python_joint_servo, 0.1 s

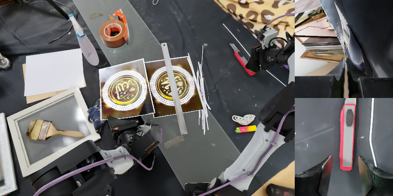R joints -32 144 127 -49 -32 -48, 506 -470 50, 57 26 -78, 40 -92 -2, 49. L joints -54 104 28 15 -67 47, 274 137 46, 86 39 -33, -41 12 -91, 3. Camera 77 2 762, 37 -1 -93, -3 -100 0
right.servo_j([-0.566, 2.506, 2.210, -0.862, -0.555, -0.845])
right.gripper.move(0.049)
left.servo_j([-0.946, 1.810, 0.484, 0.268, -1.176, 0.827])
left.gripper.move(0.003)

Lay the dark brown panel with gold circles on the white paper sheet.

left.servo_j([-0.972, 1.726, 0.484, 0.240, -1.258, 0.882])
left.gripper.move(0.000)
